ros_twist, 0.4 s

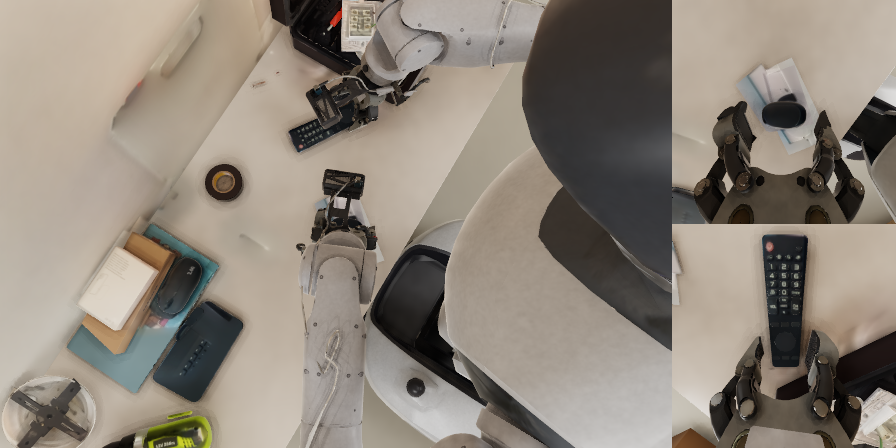R 381 -175 21, 23 36 -90, 85 -53 0, 61. L 263 16 27, 17 -39 -91, -92 -40 0, 85. Camera 202 155 954, 9 -14 -99, -85 -52 0

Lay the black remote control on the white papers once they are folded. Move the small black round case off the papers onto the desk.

right_twist: {linear: {x: 0.001, y: -0.001, z: -0.009}, angular: {x: 0.00, y: 0.00, z: 0.00}}
right_gripper: {position: 0.061}
left_twist: {linear: {x: 0.000, y: 0.000, z: -0.018}, angular: {x: 0.00, y: 0.00, z: 0.00}}
left_gripper: {position: 0.084}
